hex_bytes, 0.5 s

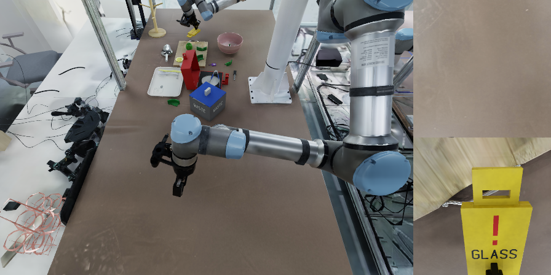R -90 908 1774, 26 87 41, -84 0 54, 9. L -88 730 323, -11 99 -5, 24 7 97, 87. Camera 1005, 0 81 58, 100 0 0

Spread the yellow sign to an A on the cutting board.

894801812800800800FFC800800800800800800017
